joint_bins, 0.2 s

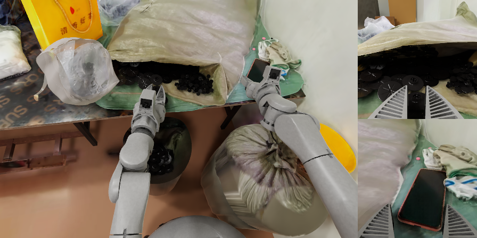R joints -12 4 -2 -45 7 -23 -24, 832 -282 22, 80 -30 -52, -31 -95 6, 90. L joints 35 3 6 -74 -1 17 -7, 782 145 38, 93 -19 -32, -21 -98 0, 28. Camera 340 158 601, 47 -14 -87, -10 -99 10

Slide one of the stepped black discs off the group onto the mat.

128 128 128 128 128 128 128 191 128 128 128 128 128 128 128 61
